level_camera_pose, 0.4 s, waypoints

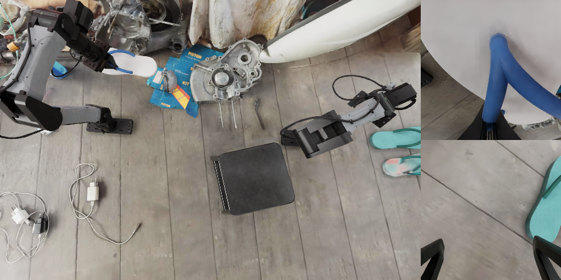R 647 776 275, 56 80 22, 61 -22 -76, 97. L -362 699 419, 27 96 4, 51 -18 84, 5. Camera 890, 0 98 19, 100 0 0
R662694319556580522561478424097 L409675355527596504551482584005

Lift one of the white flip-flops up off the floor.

R648683335557572539581459458098 L426657355530593522561463570000
